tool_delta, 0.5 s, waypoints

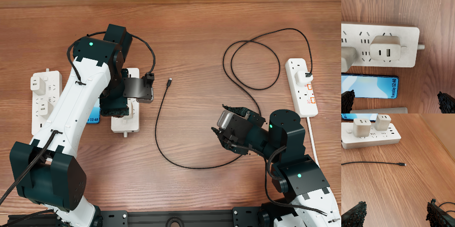R 134 709 207, -63 51 59, 44 -40 81, 55. L -137 742 266, 0 100 -4, 6 -4 -100, 73. Camera 905, 0 95 30, 100 0 0

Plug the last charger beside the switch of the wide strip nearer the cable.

R500500500500500500501 L501502492502501501501
